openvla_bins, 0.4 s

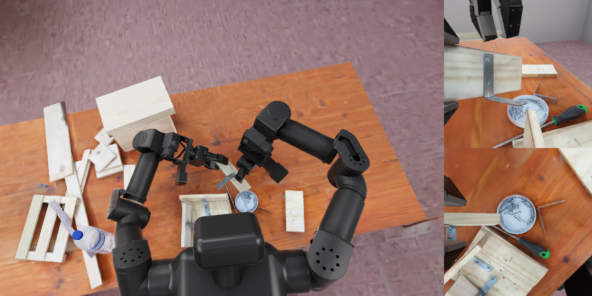R 78 100 1084, -16 56 81, -65 56 -51, 41. L -2 62 1133, 87 32 37, -46 32 83, 64. Camera 1226, -2 -41 -91

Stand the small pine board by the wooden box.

126 125 132 126 127 125 101 127 128 127 136 132 131 56
